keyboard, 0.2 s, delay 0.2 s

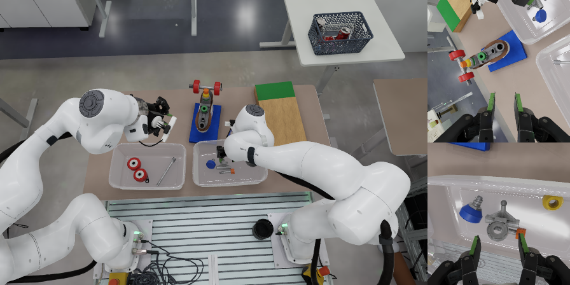R 67 1095 437, -24 96 -16, 96 26 12, 56. L -167 814 485, 36 85 39, -49 52 -70, 30. Camera 1179, 1 90 43, 100 -1 0

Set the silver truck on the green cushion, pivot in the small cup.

R> a1 f5 s2 x1
